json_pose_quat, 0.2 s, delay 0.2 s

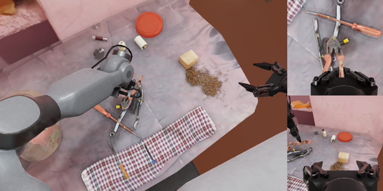R 301 -448 257, 75 33 -56, 40 -92 -1, 89. L 503 -80 78, 10 -10 -99, 70 71 0, 13. Camera 124 30 1110, 29 -15 -95, -45 -89 0
{"right": {"position": [0.301, -0.448, 0.257], "rotation": [0.098, -0.866, -0.179, -0.456], "gripper": 0.089}, "left": {"position": [0.503, -0.080, 0.078], "rotation": [0.067, 0.379, 0.923, -0.026], "gripper": 0.013}}

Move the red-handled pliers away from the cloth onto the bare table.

{"left": {"position": [0.550, -0.070, 0.073], "rotation": [0.113, 0.373, 0.921, 0.006], "gripper": 0.000}}
